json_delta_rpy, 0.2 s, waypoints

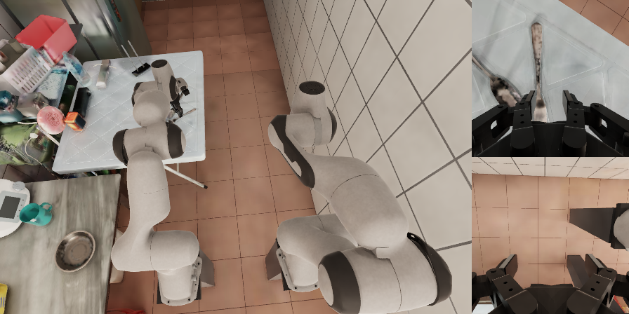R 319 -245 307, -5 -1 -100, -100 -3 5, 85. L 749 251 77, -1 -3 -100, -87 -48 2, 36. Camera -146 4 1164, 48 -3 -88, -10 -100 -2

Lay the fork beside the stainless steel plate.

{"left": {"position": {"x": 20.0, "y": 3.9, "z": -7.6}, "rotation": {"roll": 0.4, "pitch": -0.5, "yaw": 0.4}}}
